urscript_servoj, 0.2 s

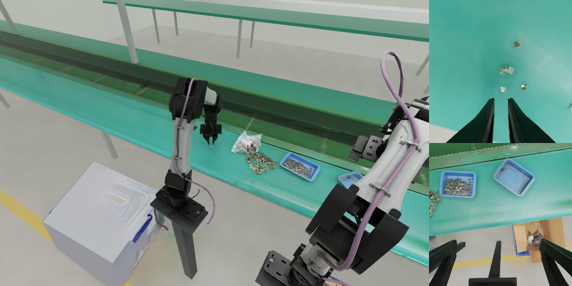R joints -14 74 91 -80 -7 -11, 271 -275 307, 48 1 -88, -2 -100 -2, 90. L joints 16 115 77 -53 0 -18, 345 328 34, -1 -1 -100, 56 -83 0, 15. Camera -301 -134 736, 62 42 -67, 57 -82 0
servoj([-0.2432, 1.2888, 1.5881, -1.3898, -0.1233, -0.1876]) # right
rq_move(0) # right
servoj([0.2787, 1.9987, 1.3480, -0.9285, 0.0063, -0.3169]) # left
rq_move(213) # left

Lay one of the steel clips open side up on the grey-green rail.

servoj([0.2717, 2.0207, 1.3386, -0.9052, 0.0087, -0.3288]) # left
